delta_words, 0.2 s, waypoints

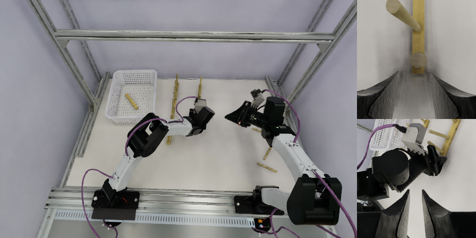R 211 710 493, -64 36 68, 68 67 29, 16. L 89 909 600, 9 60 79, 99 2 -13, 45. Camera 928, -1 83 56, 100 1 0

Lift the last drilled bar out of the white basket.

R right 0 close 1 L left 6 up 61 near 17 tipnear 1 tipleft 1
